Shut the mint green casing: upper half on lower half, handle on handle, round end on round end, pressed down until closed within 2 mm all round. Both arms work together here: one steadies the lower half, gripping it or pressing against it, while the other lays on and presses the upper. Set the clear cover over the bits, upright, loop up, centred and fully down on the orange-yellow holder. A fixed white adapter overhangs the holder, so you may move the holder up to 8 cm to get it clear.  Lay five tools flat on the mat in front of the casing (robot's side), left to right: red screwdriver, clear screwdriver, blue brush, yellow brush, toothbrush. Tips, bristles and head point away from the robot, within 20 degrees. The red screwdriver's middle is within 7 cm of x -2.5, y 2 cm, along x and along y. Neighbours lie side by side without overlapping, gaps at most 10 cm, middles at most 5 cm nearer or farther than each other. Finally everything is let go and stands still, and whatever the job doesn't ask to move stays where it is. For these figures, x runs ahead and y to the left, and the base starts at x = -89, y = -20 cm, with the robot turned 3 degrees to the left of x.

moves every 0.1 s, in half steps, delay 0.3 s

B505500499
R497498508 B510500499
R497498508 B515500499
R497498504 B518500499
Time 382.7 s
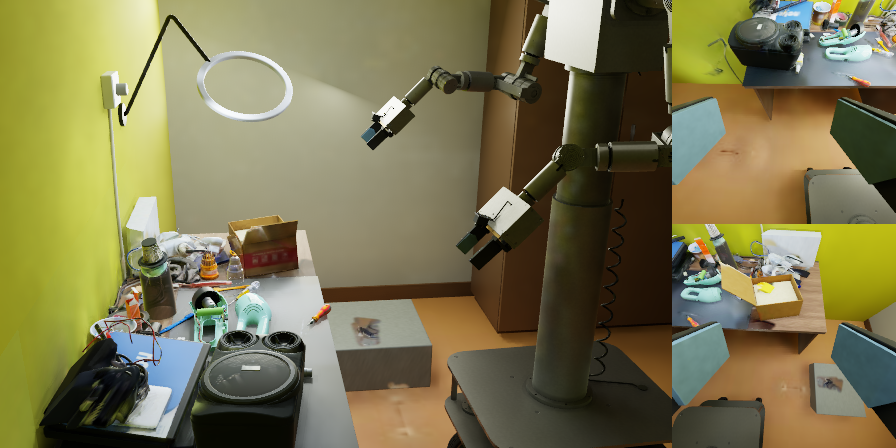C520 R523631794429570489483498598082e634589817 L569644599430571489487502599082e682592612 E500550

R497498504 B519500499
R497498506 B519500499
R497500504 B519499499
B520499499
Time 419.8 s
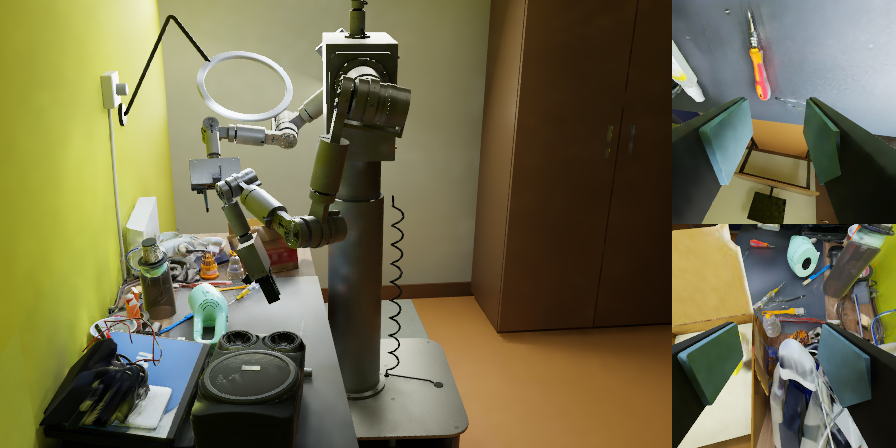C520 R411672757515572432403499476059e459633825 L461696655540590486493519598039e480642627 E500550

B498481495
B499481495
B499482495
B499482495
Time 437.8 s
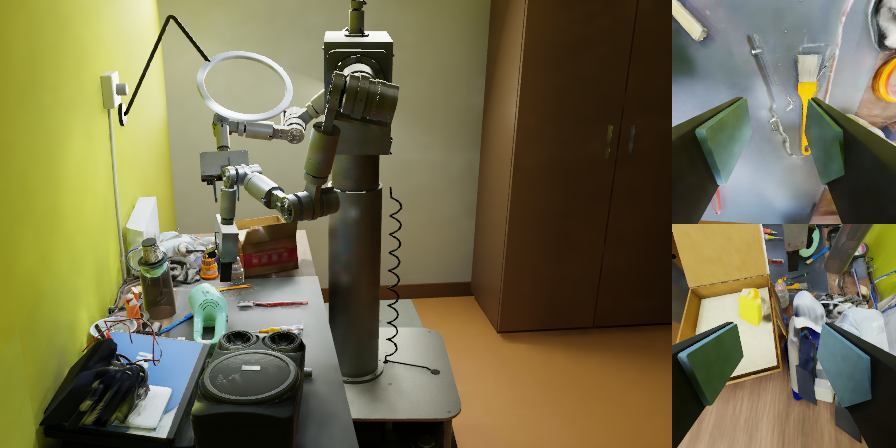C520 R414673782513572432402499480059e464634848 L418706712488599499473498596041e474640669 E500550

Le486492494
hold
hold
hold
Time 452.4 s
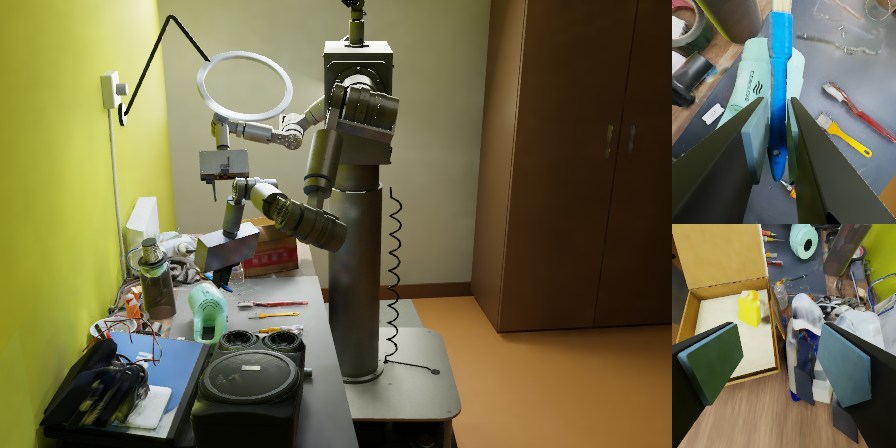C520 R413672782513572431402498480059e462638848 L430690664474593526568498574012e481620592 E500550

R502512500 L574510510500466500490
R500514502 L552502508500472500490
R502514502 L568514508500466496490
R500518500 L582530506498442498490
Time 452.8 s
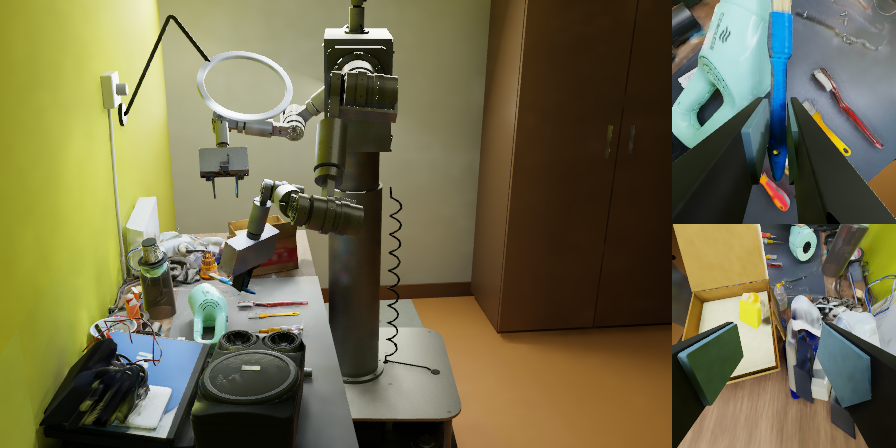C520 R413670782512572431402499481059e464631848 L440692665468593519549499587012e490620595 E500550

R500520500 L594550510500438494490
R500516500 L578560508500438494490
R502512500 L554564502500452494490e612546584
R500508500 L536564502500464496490e602532580
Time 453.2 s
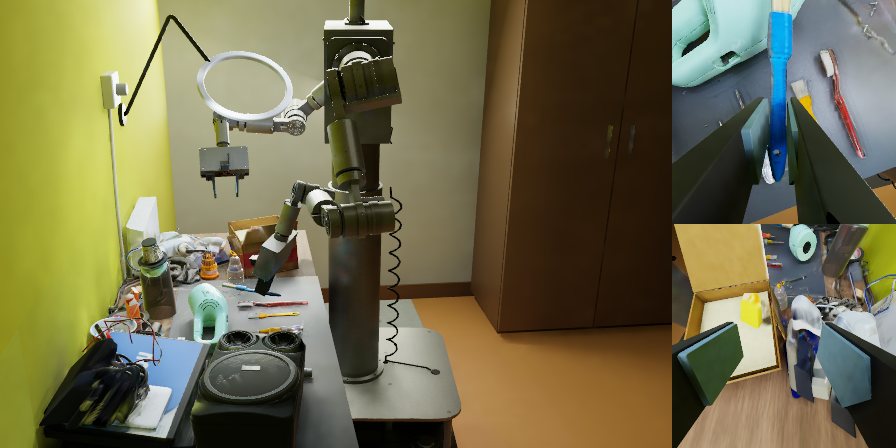C520 R413671782512572431402499481059e465627848 L457699666466594507514498599012e508628605 E500550

L522554500500478498490
L508544502
L500530498e520504522
L500518500e524504526
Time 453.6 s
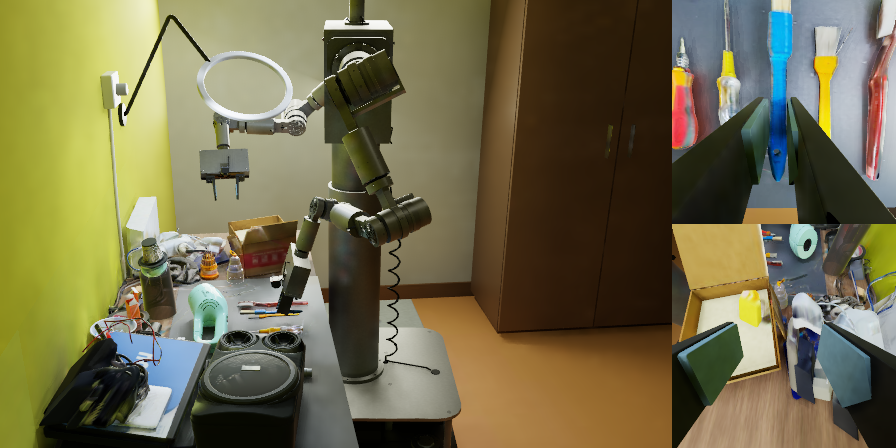C520 R413672782513572431402499481059e465628848 L466713667468595497486498599012e526636619 E500550

L502508502500498500516
L500500500500500500516
L500498500500500500508
hold
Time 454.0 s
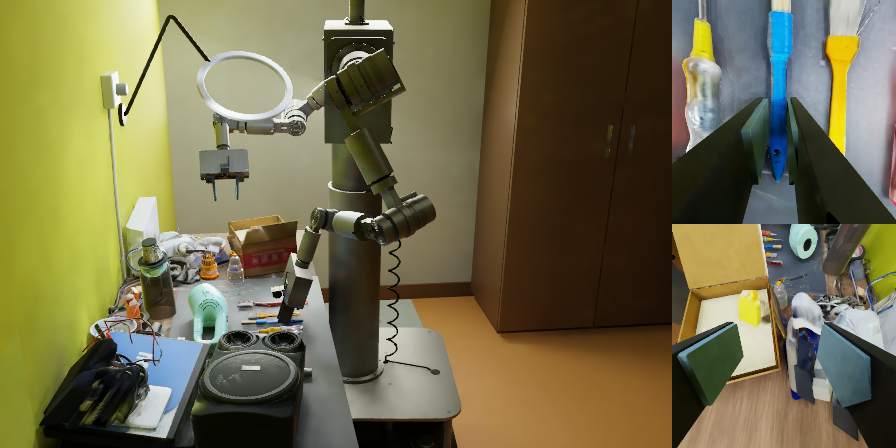C520 R413672782512572431402499481059e465628848 L465718666468595496485499599019e529637622 E500550

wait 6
L500478500
L500458500
L496450506502504502500
L492446510504510502500e516498508
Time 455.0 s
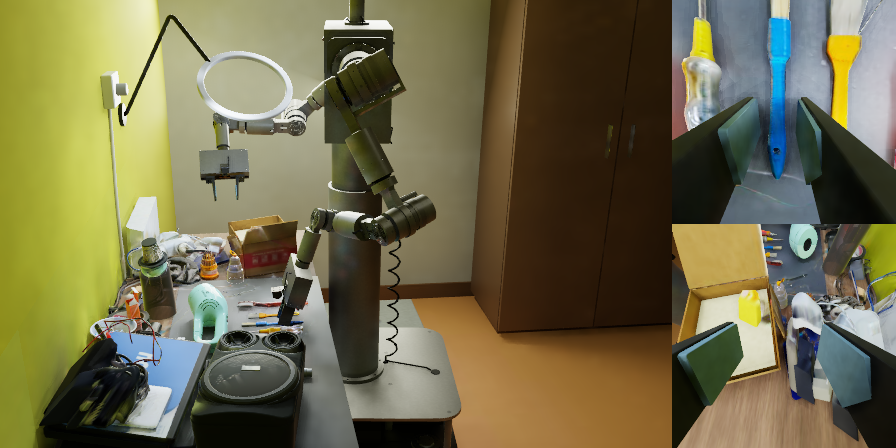C520 R413672782512572431402499481059e465628848 L465716666468595496484499599027e530637623 E500550

L474454528508524508523e508496500
L458464546510536516523
L440472558512546520510
L428476572514552520500
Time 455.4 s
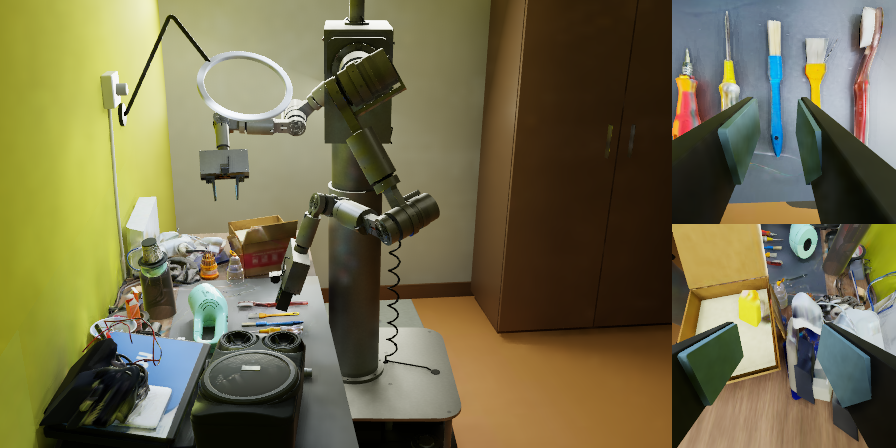C520 R413672782512572431402499481059e465628848 L462705669465593502495495600040e529637621 E500550

L420482576512552522500e434500484
L416486578514552522500e432500494
L416488578514552520500
L414490580514550522500
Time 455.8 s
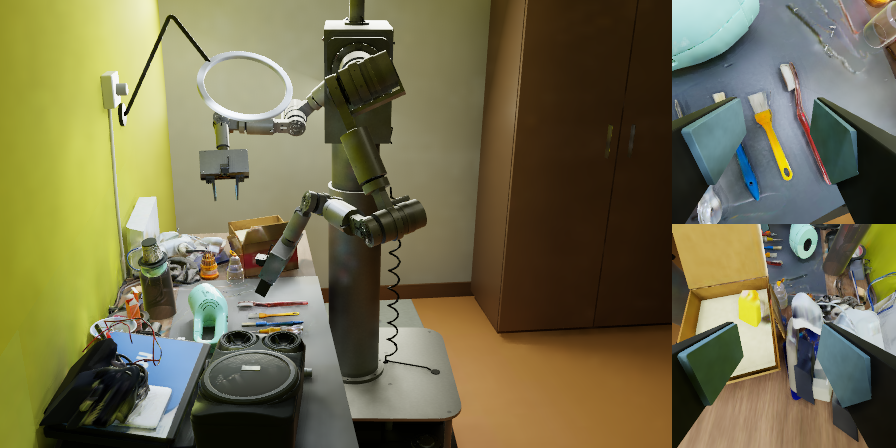C520 R413672782513572431402499481059e465628847 L448700685456586528535488593050e517635616 E500550

L414492580514550522500e396486508
L414492580512552522500e386480517
L416492584512550522500
L418494584514550522500
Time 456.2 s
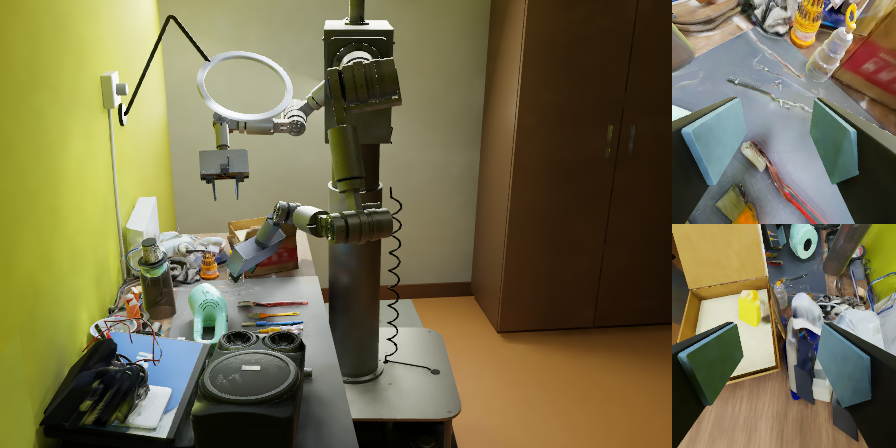C520 R413672782513572431402499481059e465628847 L431699703461574554571487569050e496633616 E500550

L428498578512548520500
L430500578512544520500
L442496576512538518500e445498610
L446488582516536518500e463508624
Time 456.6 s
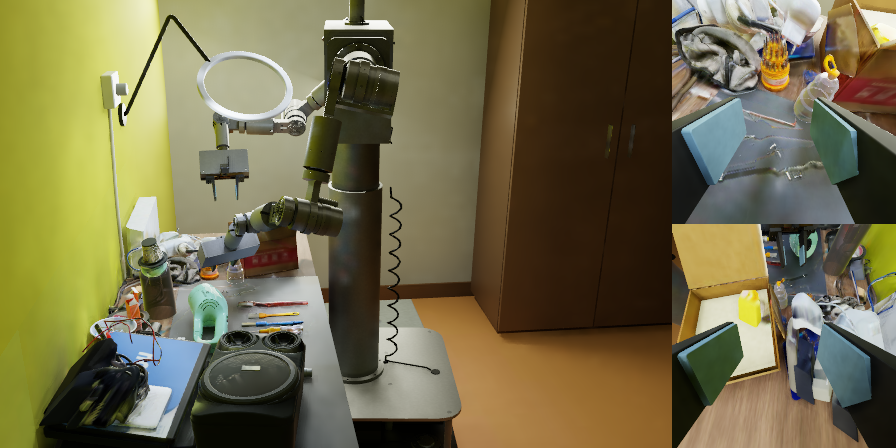C520 R413672782513572431402499481059e465628847 L416699719474564572592493539050e473627623 E500550

L466480572518526512500e478506596
L486474558518516508500e488502560
L494484526508504502500
L498496504
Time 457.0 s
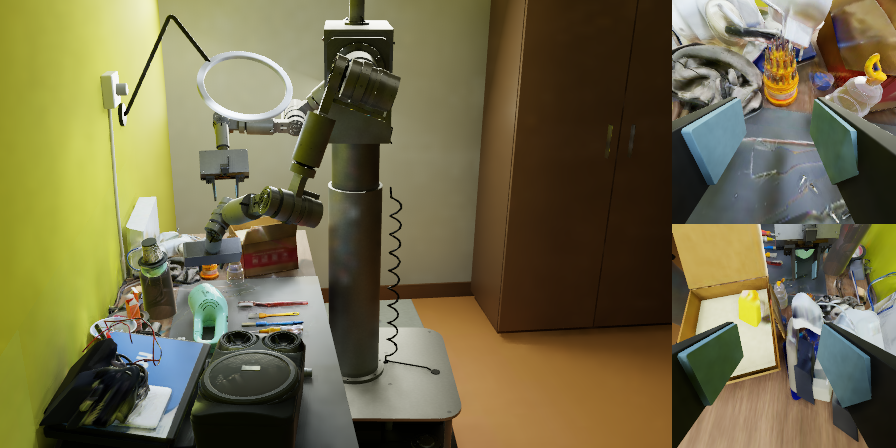C520 R413672782513572431402499481059e465628847 L409702727484561578598499521050e465626635 E500550

hold
hold
hold
L494506516
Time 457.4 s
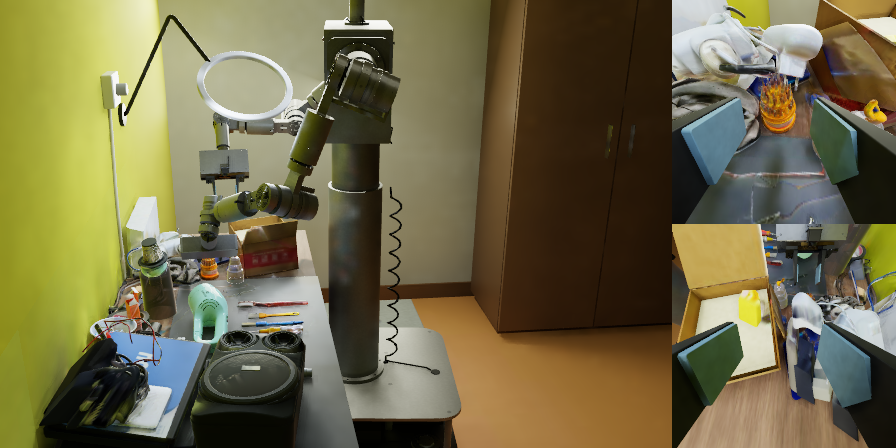C520 R413672782512572431402499481059e465628847 L408700731485557580598500519050e463626642 E500550

L486514532
L488512538
L490510538
L492510532
L494506526
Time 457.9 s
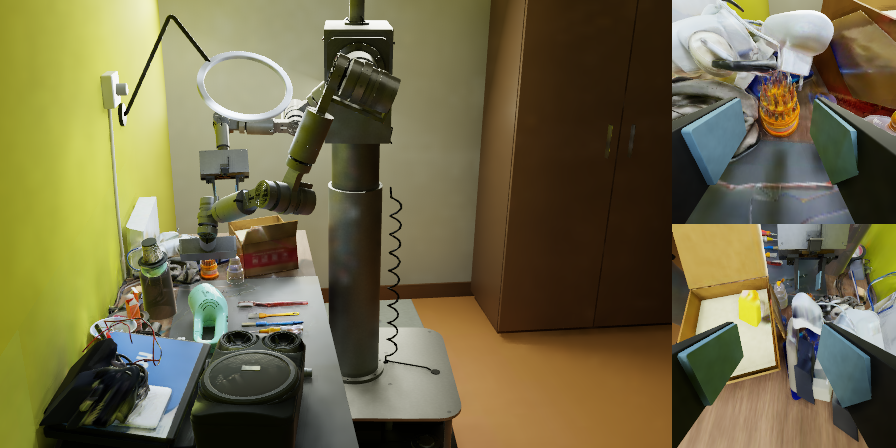C520 R413672782512572431402499481059e465628847 L406703736485558580598500519050e462626649 E500550

L496504522
L496504520
L498500512502498500473
L498494506502498500473e502500500
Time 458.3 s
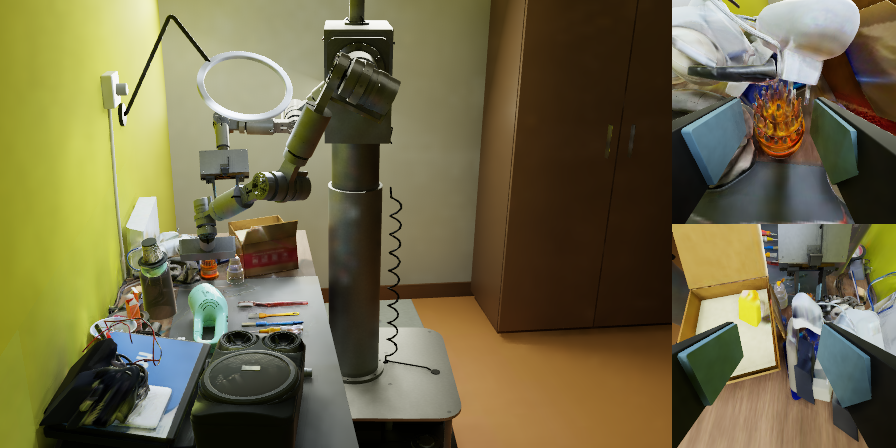C520 R413672782513572431402499481059e465628847 L405705741485558580598500519050e459623659 E500550

L500500500500500500487
L500500498500500500491
L500498500500500500491
L500500500500500500491
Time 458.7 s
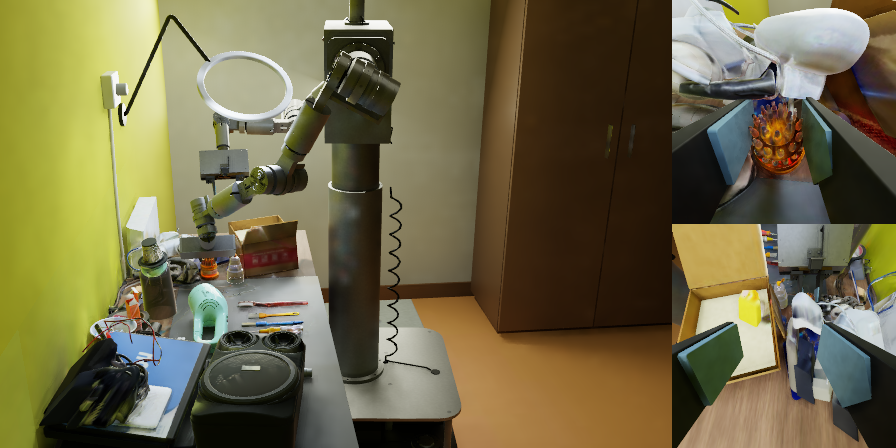C520 R413672782512572431402499481059e465628847 L405704744485557581598500519034e458622663 E500550

hold
hold
hold
hold
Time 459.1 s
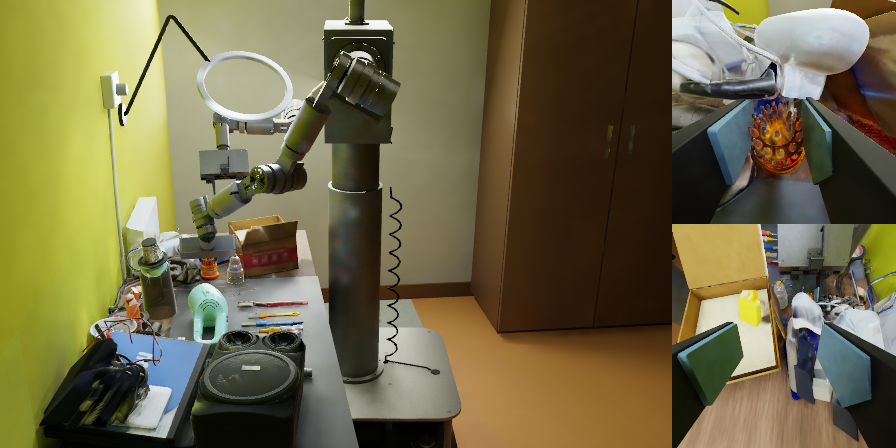C520 R413672782512572431402499481059e465628847 L405704744485557581598500519034e458622663 E500550

L502494496
L502488492
L508492474
L508494462
L506498452
